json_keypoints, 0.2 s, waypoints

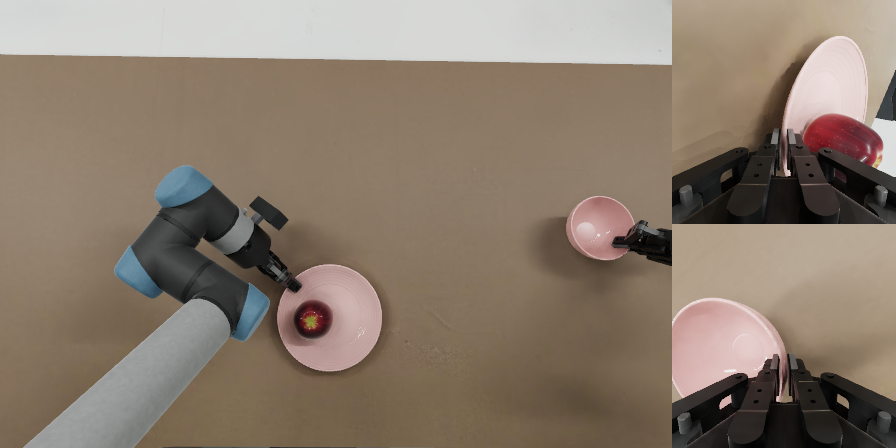R 535 -548 79, 15 26 -96, -47 -83 -30, 7. L 461 75 32, -47 -54 -70, -45 -53 72, 6. Camera 431 1 869, 17 -1 -99, 1 -100 1
{"right": {"points": [517.6, -578.5, 193.3, 541.7, -536.4, 82.7, 529.0, -558.9, 74.6]}, "left": {"points": [517.4, 140.0, 116.1, 454.8, 68.5, 41.7, 466.4, 82.1, 23.3]}}

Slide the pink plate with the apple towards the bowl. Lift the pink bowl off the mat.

{"right": {"points": [519.4, -578.4, 193.0, 541.0, -540.0, 80.9, 531.5, -556.6, 75.1]}, "left": {"points": [515.7, 141.2, 114.4, 450.7, 64.6, 45.6, 469.4, 86.7, 15.8]}}
